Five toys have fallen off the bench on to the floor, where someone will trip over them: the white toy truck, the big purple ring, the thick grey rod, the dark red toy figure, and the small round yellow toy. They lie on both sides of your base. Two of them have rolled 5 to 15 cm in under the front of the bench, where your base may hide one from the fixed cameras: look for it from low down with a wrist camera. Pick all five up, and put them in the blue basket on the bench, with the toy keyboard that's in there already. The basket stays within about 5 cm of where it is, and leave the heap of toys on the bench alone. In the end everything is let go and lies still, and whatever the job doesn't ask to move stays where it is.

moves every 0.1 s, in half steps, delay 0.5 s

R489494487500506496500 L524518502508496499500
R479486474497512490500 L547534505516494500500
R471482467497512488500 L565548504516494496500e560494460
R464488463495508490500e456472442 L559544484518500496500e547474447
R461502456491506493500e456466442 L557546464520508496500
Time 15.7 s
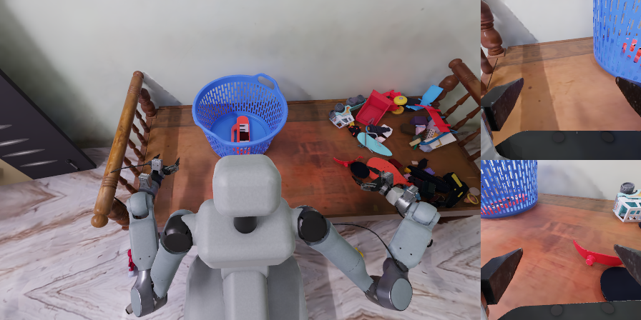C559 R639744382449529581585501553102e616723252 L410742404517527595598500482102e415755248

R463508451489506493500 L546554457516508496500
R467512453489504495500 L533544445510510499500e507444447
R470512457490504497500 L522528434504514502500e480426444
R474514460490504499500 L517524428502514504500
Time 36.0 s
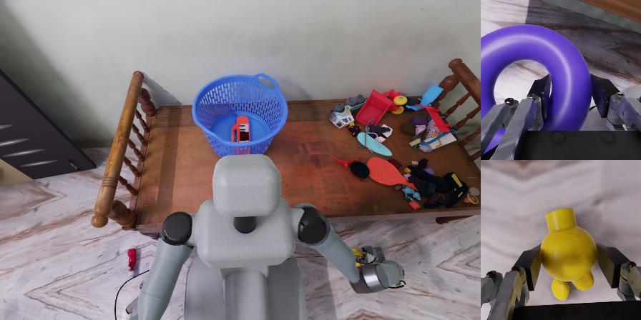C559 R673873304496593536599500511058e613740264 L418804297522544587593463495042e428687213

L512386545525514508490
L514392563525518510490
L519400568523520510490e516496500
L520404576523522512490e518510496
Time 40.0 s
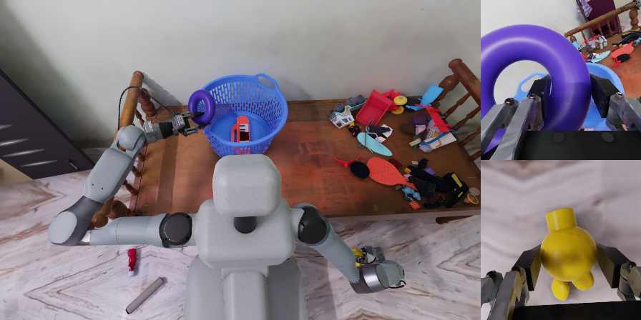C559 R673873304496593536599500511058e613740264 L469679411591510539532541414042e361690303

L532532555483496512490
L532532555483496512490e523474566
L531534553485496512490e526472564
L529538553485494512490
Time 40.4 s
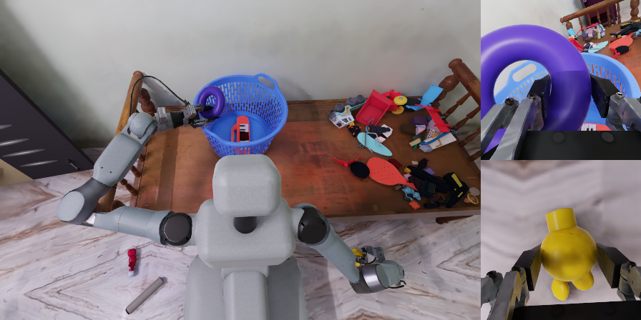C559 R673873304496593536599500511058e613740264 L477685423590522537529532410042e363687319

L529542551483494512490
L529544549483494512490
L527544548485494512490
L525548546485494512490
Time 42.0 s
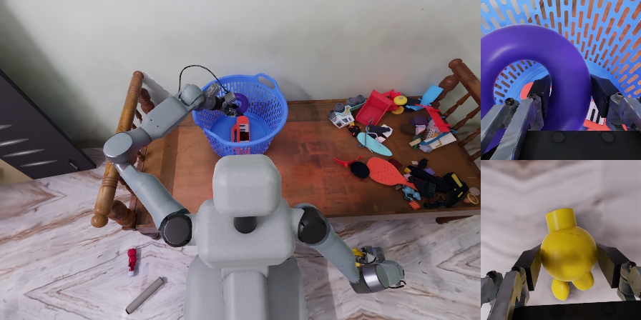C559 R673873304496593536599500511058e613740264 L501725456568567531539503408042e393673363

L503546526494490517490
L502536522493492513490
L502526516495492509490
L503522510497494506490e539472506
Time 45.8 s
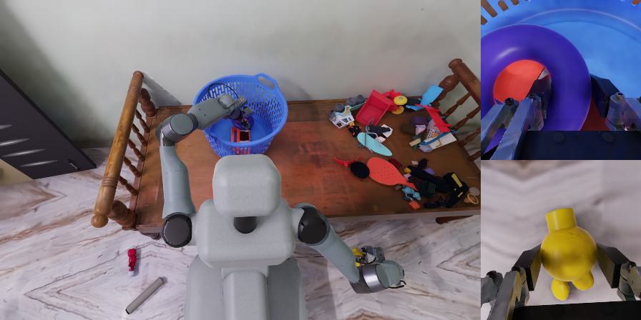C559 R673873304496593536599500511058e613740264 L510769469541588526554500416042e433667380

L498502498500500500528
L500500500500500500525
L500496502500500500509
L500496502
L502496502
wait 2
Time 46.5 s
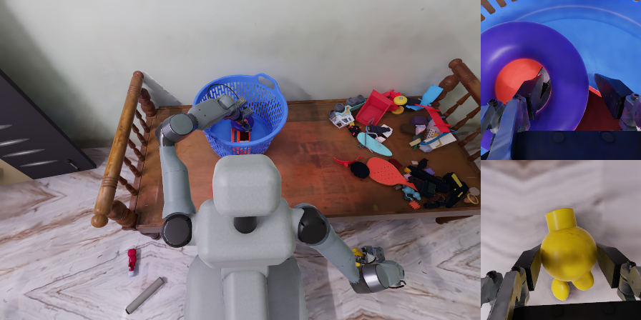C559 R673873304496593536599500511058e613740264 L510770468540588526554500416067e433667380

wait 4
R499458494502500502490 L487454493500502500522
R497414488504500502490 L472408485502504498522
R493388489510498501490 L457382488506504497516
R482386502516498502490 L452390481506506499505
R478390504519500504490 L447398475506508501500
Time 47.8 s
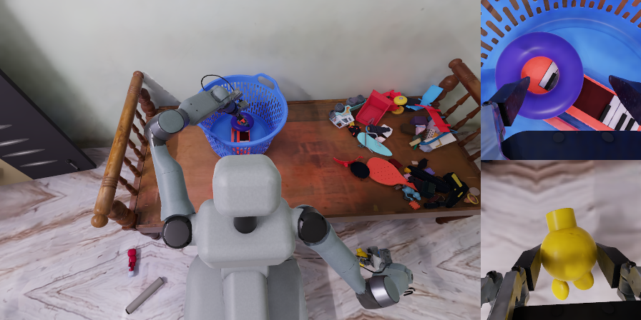C559 R671851302494590544599502510058e610726248 L501747465542587527551502414090e424652372

R471392513518498502490 L426414467507504505500
R468392519518496502490 L426418465507502505500e481438426
R470392523520496502490 L420420466509502507500e486438421
R466394523520496502490 L414424462509500509500
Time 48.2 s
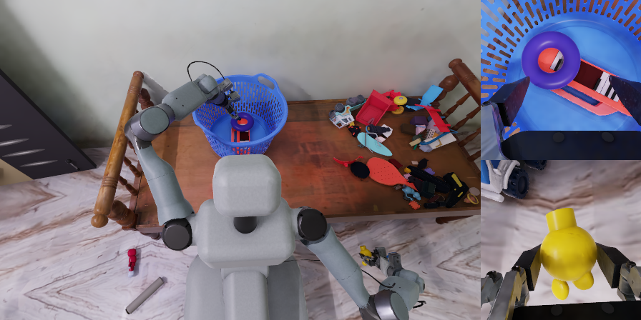C559 R666832303490584554599504511058e605715238 L489729461541586529548507412090e418640362

R466396523518496500490 L414426460507498507500
R463396530518494500490 L413434456507498509500
R461398536518492500490 L411436456507498509500e486464417
R467416533516494500490 L425452457505498508500e495468428
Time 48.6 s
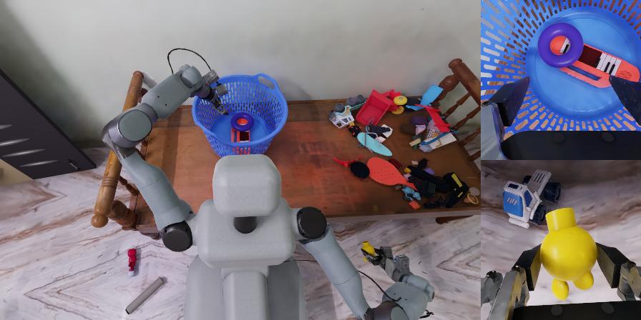C559 R659811305488575565599505513058e597706230 L473712454538587533545514412090e411630347

R473432531514494501490 L434464466505496508500
R474442527512494501490 L443474467505498508500
R475442531510494501490 L441476468505498506500
R473444533510494501490 L440478466503496506500e499484450
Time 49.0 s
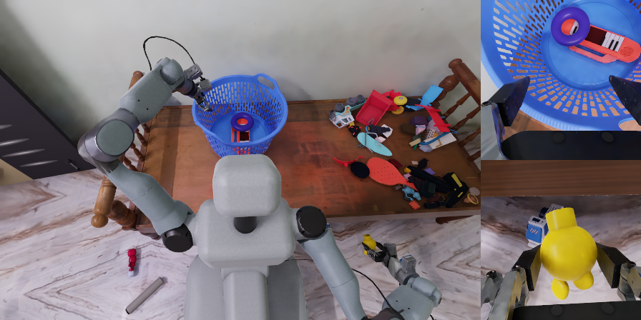C559 R651788311484565574598505517058e590700225 L453696445531587538545522413090e406622331

R473444535512494501490 L441480468503496508500e505484451
R471446535512494501490e498472498 L440480466503496508500
R471448537512494501490e502470500 L438484464503496508500
R469452537510492501490 L440486466503496508500
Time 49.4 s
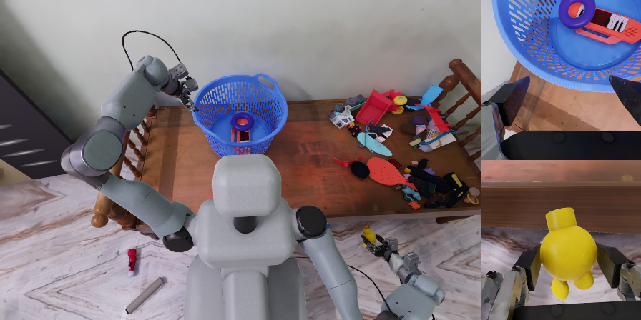C559 R646777317480559578598504521058e586696223 L440690438526587542545527415090e404618319

R470452541510492503490 L442488465503496506500
R470452543510492503490 L440490464503496506500
R470454543510492501490 L438492464503496508500e501496454
R470454545510490501490 L440492464503496508500e504496455
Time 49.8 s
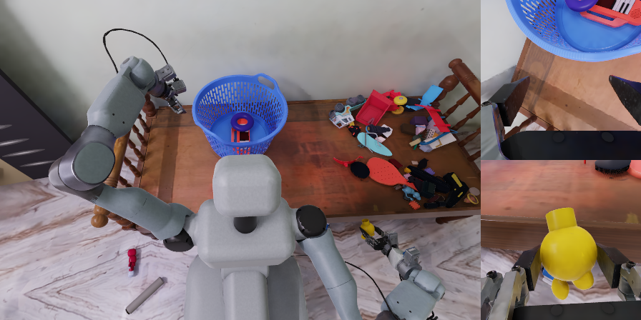C559 R641767323477553582597504525058e585694222 L429687432519588544546531417090e403617310

R468454547512490503490 L438496462501496508500
R468456547512490503490 L440496462501496506500
R468456547510490503490e515498507 L440498462501496506500
R467456549510490503490e519496508 L440500462501496506500
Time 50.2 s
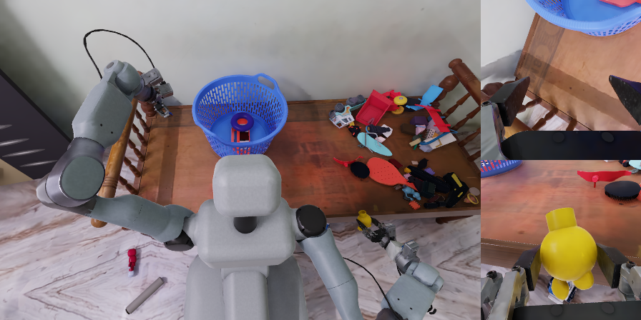C559 R635758331472546584595504530058e586692222 L416684426514587547547536419090e401617301

R466458548510490501490 L442502461503496506500
R466458546510488501490 L442504460503496506500
R468456547512488503490 L442504460501494506500
R466458548512488503490 L444506461501494506500
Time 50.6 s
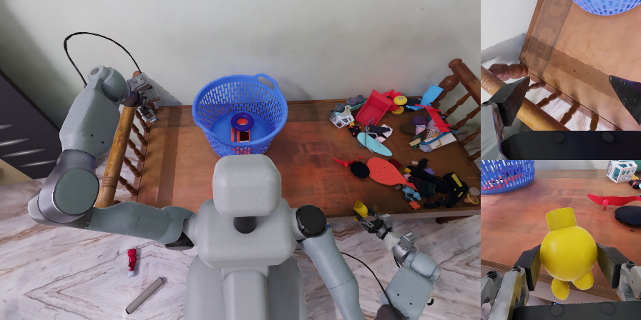C559 R629750340465539585593503536058e588693223 L403683418507588548547539421090e400618292

R466460546510488503490 L444508461501496506500
R464458546510488503490 L444510459500496504500e480524462
R464458546512488503490 L444510457500496504500e480526462
R464458546512488503490e532498519 L446512459500496504500
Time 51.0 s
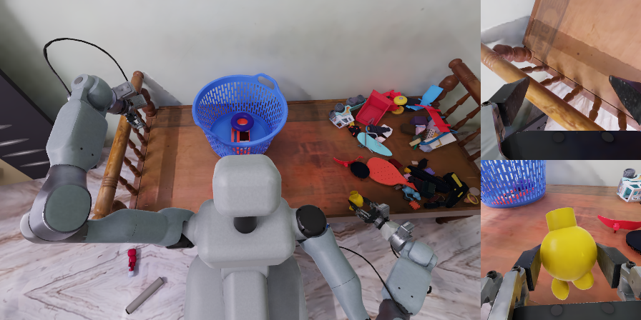C559 R623742349458532585590502543058e592693225 L390683410500587549548543423090e398620284

R464458548510488501490e536496523 L446514457500496504500
R464462544508486501490 L448518457500498504500
R462460544510486503490 L450520457498498502500
R462458544510486503490 L450522457498496502500
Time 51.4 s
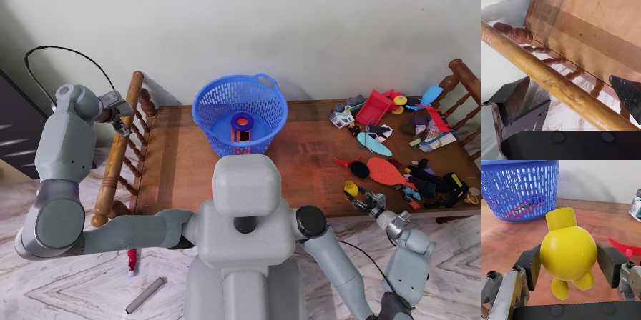C559 R616734358451525583586501551058e597695228 L378684402495587549549545425090e397623276

R462458544510488501490 L448520457
R462458544510488501490 L451522455500498500500e489528465
R460458542508486501490 L451526453500496500500e489530465
R462460542508486501490 L453526454
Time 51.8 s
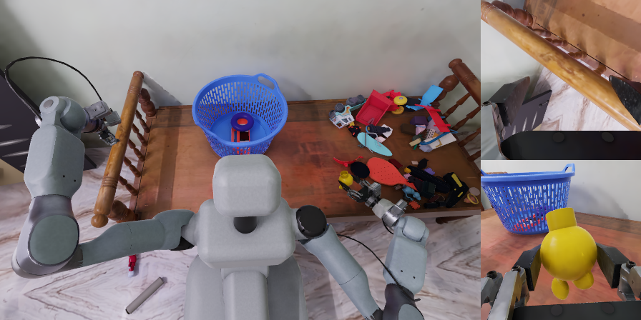C559 R608725368442518579580499559058e605696233 L365687392490587548549547426090e395628268

R462460542508488501490 L459532454
R460460540508488501490 L459534454500498498500
R460458540510486501490 L461536454
R460458540508486501490 L463538453498498498500
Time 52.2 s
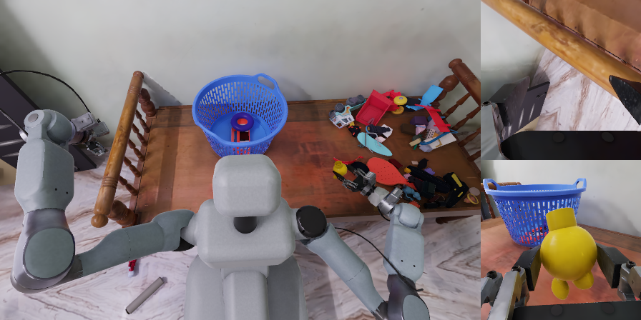C559 R600718376435513574575496566058e612698239 L354691382488587548550547428090e394632262

R460460540508488501490 L465542453
R462462540508488499490 L467542455500500496500
R458462540506488499490 L471544455
R460460540506490499490 L473546454500498496500
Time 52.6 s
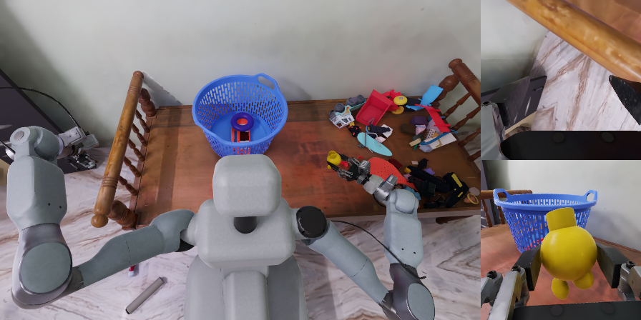C559 R593712383429509569569493572058e618699246 L346697373488587548551547428090e393636256

R460462538506490499490 L475548454499498494500
R457462536506488499490 L478550456499500494500
R458462538506488497490 L480550456501498494500
R458464538506490497490 L482550456501498494500
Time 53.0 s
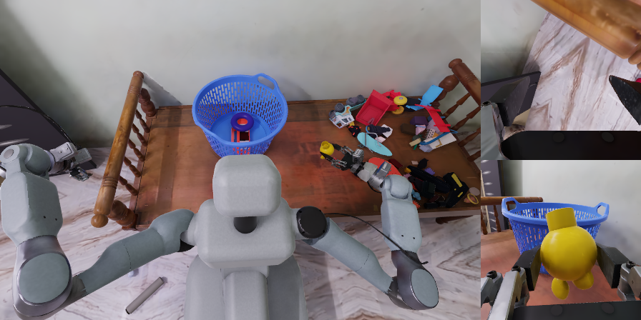C559 R585704392423506563562490577058e626699256 L339706363489588546552545428090e394640251

R458464538506490497490 L486552455499500494500
R456466539504490498490 L488554457499500494500
R456466539504490498490 L488554457501498494500
R455468537504492496490 L490554457501498494500
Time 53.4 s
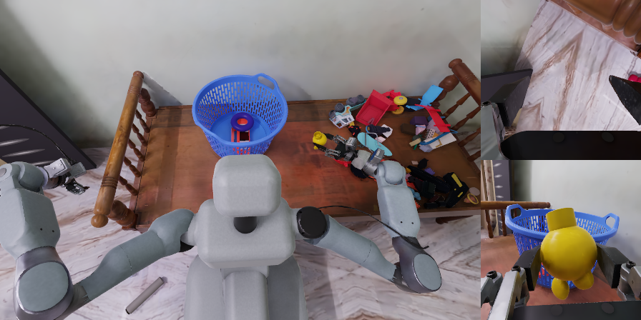C559 R575697400417505556555486582058e632698268 L335717352493589545555541428090e394644247

R454468539504492496490 L492556457499498494500
R453470537504492496490 L492556459
R452474539503492494490 L496556458499498494500
R452474539503492494490 L500556458499498494500
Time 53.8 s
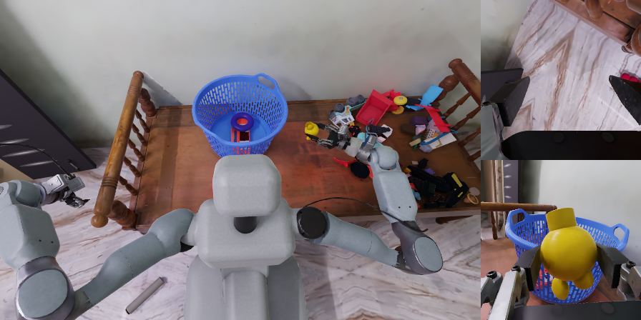C559 R567692407414505551549484586058e636696279 L333727344497589545557539427090e394647244

R452476539503492494490 L498558460499500494500
R452482539501494492490 L502558460501500494500
R450486539499494492490 L502558462501498494500
R447484537501494492490 L504558459
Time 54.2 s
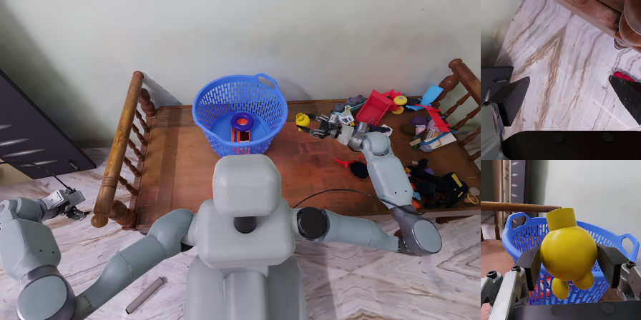C559 R557687415411508546543481588058e639693293 L331738335500590544559535428090e395650241

R450492539501494490490 L504558461500498496500
R450496539499494490490 L508558461497498494500
R450498539499496490490 L508558463499498494500
R449502537499496490490 L508558463500498496500
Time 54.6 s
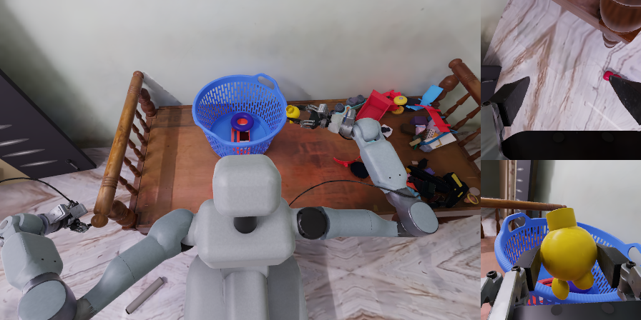C559 R545684423409514540537478590058e640689309 L332752325504590543561532428090e395653239

R447508535499496490490 L510560461498498496500
R449512537497498488490 L513558465499498494500
R451520537497498488490 L513558465
R451522535497496488490 L512560463498498496500
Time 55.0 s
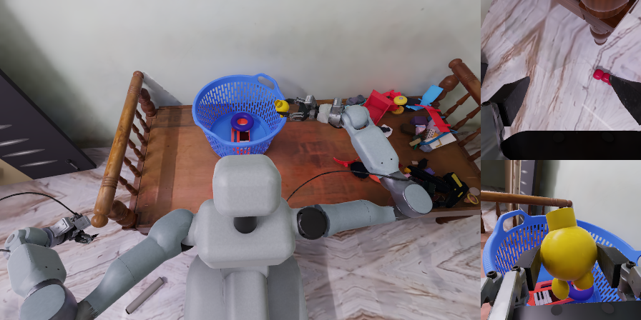C559 R534684431409521536531477592058e638685322 L333764316506591542563529428090e395656237

R453528535495498486490 L514560462
R453530535497498486490 L515558464498498496500
R455530533497498486490 L516558462498496496500
R457532532495500486490 L515558466498498496500
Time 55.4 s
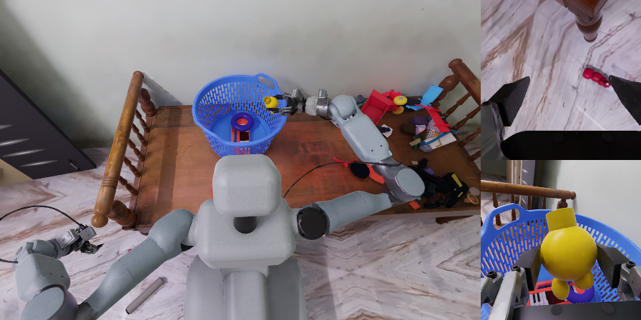C559 R525687437410528534528476593058e634682333 L335774309508591541564527428090e394659236

R457534532497500486490 L517558464498498496500
R457538530497500486490 L517558464498498496500
R459540528497500486490 L519558464
R461542528496500484490 L519558466498498498500
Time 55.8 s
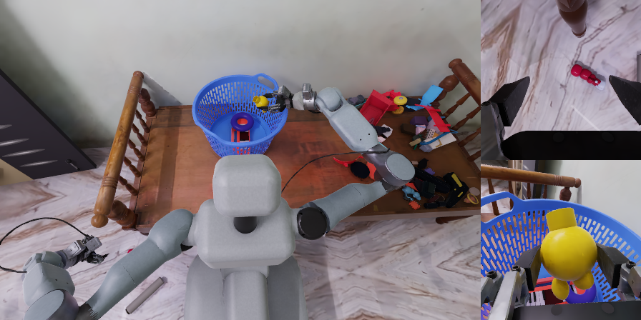C559 R514695444413540531523477595058e627678346 L339788299510592538566522429090e393663235

R461544528496500484490 L521558464496496496500
R461542528497500486490 L519558466496498496500
R463546528496500484490 L519558466496498498500
R463550528496502484490e452476541 L521556466496498498500
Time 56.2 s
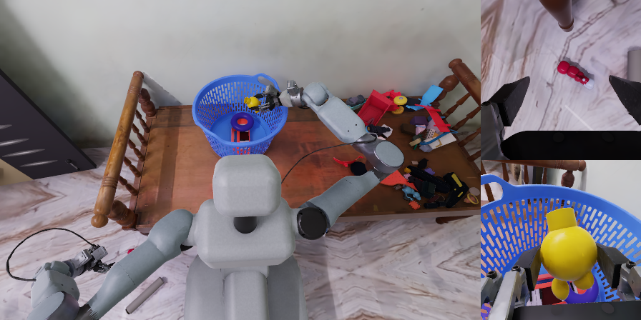C559 R505703450418549529520478595058e620675356 L342800291512593536567519429090e392667234

R462548526496502484490e449476537 L521556464496498498500
R464546524496502484490 L519558466496498498500
R464546526498502484490 L521558464494498499500
R466550525498502484490 L521556466
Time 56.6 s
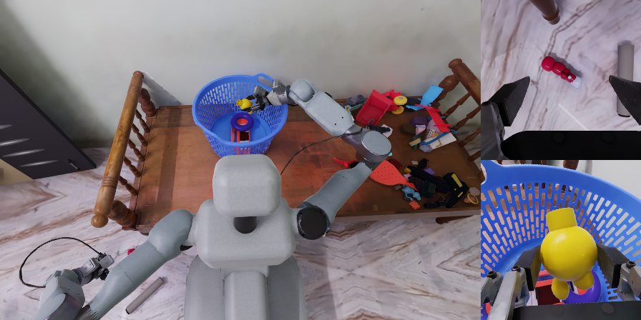C559 R497712455424559528518478596058e611672365 L347812283513594533569515429090e391672234

R466552523498502484490 L523556466496498498500
R466552521498502484490e441480530 L523558464494498499500
R466552521498502484490e436478528 L521556466494498501500
R470552523498504482490 L521556466494498501500
